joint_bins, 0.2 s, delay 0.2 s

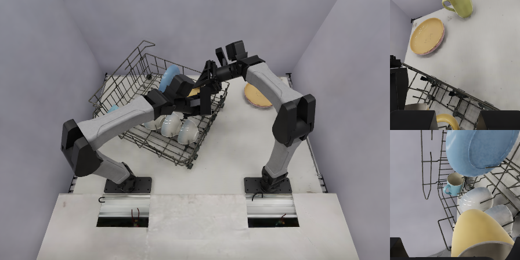R joints 23 105 96 -39 -56 46, 316 2 275, 2 91 -42, 2 -42 -91, 43. L joints -49 83 72 -31 12 44, 261 -2 216, 33 -68 -65, -90 -3 -43, 9. Camera -191 10 855, 49 0 -87, 0 -100 0

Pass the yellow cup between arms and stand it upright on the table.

128 128 128 127 129 127 149 128 128 128 128 128 128 0
